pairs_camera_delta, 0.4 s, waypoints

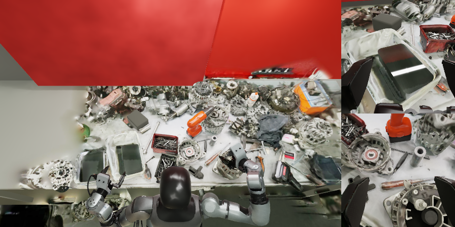R 270 191 904, -39 -23 89, 86 -42 27, 71. L -260 274 899, 33 -61 72, 94 28 -19, 82. Camera 1098, 2 -52 -85

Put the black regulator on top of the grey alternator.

R: position x=-104 y=+87 z=+92 rotation rx=-6.8 ry=-6.6 rz=-20.9 grip=-12
